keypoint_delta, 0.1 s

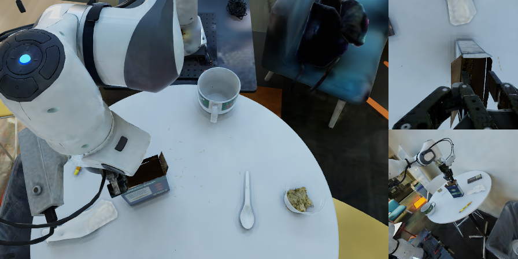R -149 545 173, 0 100 -1, -39 0 92, 28. Camera 725, 0 89 45, 100 0 0

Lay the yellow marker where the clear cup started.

R494483505500500495502500506
